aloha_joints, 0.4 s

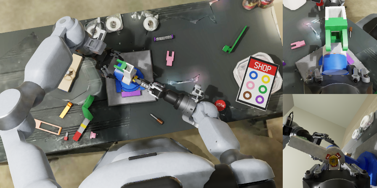R joints -64 78 13 48 55 -9 -66, 397 -34 120, 61 79 0, 32 -25 -91, 24. L joints 8 -71 51 -45 -5 -21 69, 442 25 122, -35 -45 -82, -80 61 0, 64. Camera 118 1 1500, 16 -3 -99, -18 -98 0
[0.132, -1.235, 0.894, -0.791, -0.096, -0.368, 1.205, 0.71, -1.112, 1.354, 0.233, 0.840, 0.960, -0.162, -1.151, 0.27]

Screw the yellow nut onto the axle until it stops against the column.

[0.132, -1.235, 0.894, -0.791, -0.096, -0.368, 1.205, 0.25, -1.110, 1.364, 0.241, 0.837, 1.341, -0.750, -0.975, 0.00]
